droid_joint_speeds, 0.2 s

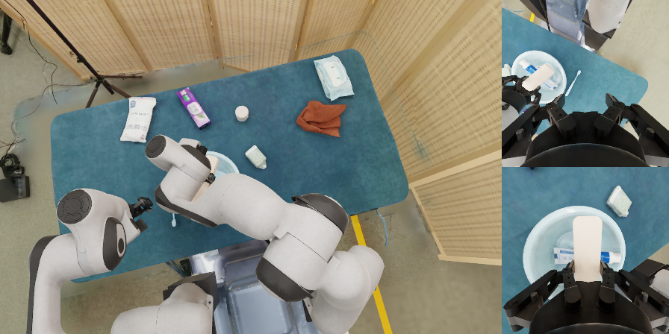R joints 43 22 -1 -112 -6 119 27, 420 107 130, -13 -24 -96, -43 -86 27, 48. L joints -5 -46 15 -158 11 113 108, 304 309 294, 1 0 -100, -47 88 0, 85. Camera 169 -19 1227, 23 -4 -97, -19 -98 0

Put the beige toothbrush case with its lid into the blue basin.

[0.00, 0.18, 0.00, 0.00, -0.01, 0.18, 0.02, 0.91, 0.00, 0.00, 0.00, 0.00, 0.00, 0.00, 0.00, 0.00]
